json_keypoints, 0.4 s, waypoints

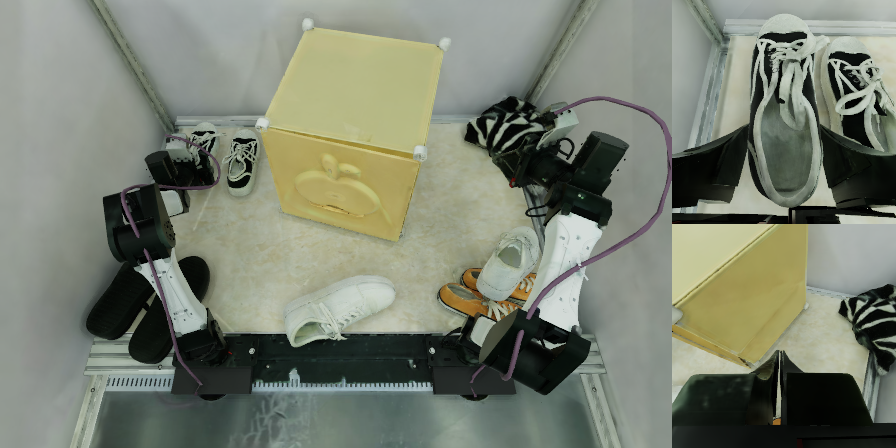R 332 -337 330, 86 43 -27, 40 -90 -16, 0. L 518 429 68, 93 0 -37, 1 -100 1, 81. Camera -172 -5 945, 49 2 -87, 0 -100 -2
{"right": {"points": [228.5, -388.6, 361.8, 327.9, -327.9, 331.2, 335.9, -345.9, 328.0]}, "left": {"points": [406.2, 428.3, 112.9, 517.9, 378.3, 68.8, 517.3, 478.8, 67.9]}}

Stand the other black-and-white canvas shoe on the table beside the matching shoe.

{"right": {"points": [228.6, -388.7, 361.6, 328.1, -328.0, 331.1, 336.1, -346.0, 327.9]}, "left": {"points": [421.0, 428.9, 73.7, 532.9, 401.8, 28.7, 531.9, 461.5, 29.7]}}
